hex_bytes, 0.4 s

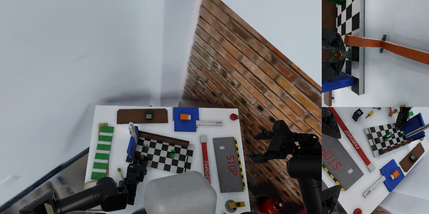R 405 1019 271, -55 81 22, 53 13 84, 92. L -71 1211 265, 14 73 67, -98 -1 22, 15. Camera 1248, 2 91 41, 100 -2 0

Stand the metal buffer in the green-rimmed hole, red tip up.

80080080080080080000081D807825800800800FFF
